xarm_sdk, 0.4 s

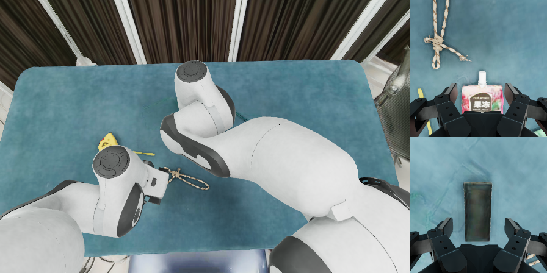R 608 78 64, -1 0 -100, -77 -63 1, 74. L 403 225 69, 1 0 -100, -98 21 -1, 69. Camera 267 44 878, 36 0 -93, 2 -100 0
right.set_servo_cartesian([608.4, 77.5, 64.2, 179.3, 0.3, -50.6])
right.set_gripper_position(743)
left.set_servo_cartesian([402.7, 224.7, 69.0, -179.5, 0.3, -102.2])
left.set_gripper_position(686)

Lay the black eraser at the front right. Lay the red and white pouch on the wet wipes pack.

right.set_servo_cartesian([612.7, 79.8, 23.1, 179.7, 0.2, -50.4])
right.set_gripper_position(744)
left.set_servo_cartesian([400.3, 221.1, 24.0, -179.7, -0.1, -102.3])
left.set_gripper_position(442)
